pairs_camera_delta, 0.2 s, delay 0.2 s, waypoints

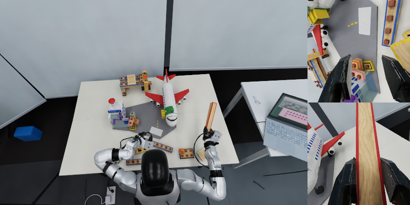R 349 168 1033, 12 -72 68, 92 33 18, 31. L -59 215 1011, 32 -5 94, -27 95 15, 42. Camera 1153, -2 -52 -85

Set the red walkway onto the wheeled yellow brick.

R: position x=-51 y=-7 z=-30 rotation rx=+5.9 ry=-12.4 rz=-12.8 grip=-13 | L: position x=+18 y=-8 z=+25 rotation rx=+7.4 ry=-0.4 rz=+1.2 grip=-1
